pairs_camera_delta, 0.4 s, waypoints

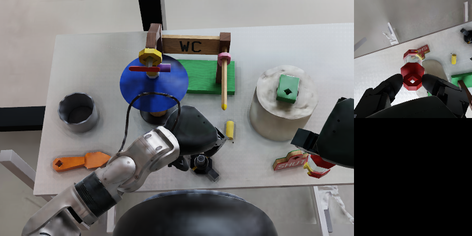R 229 48 603, 11 22 97, -96 -25 16, 28, tips -14 68 131, -15 104 129, -50 44 61. L 38 76 750, 15 66 74, 87 -44 22, 37, tips 29 63 122, 32 108 128, 53 42 46. Camera 766, -3 -46 -89

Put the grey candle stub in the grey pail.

R: position x=+0 y=+0 z=+0 grip=-28 thumb thumb_x=+0 thumb_y=+0 thumb_z=+0 index index_x=+0 index_y=+0 index_z=+0 | L: position x=+5 y=-11 z=+15 rotation rx=+0.5 ry=-0.3 rz=+2.6 grip=-2 thumb thumb_x=+0 thumb_y=+1 thumb_z=+0 index index_x=+0 index_y=+0 index_z=+0
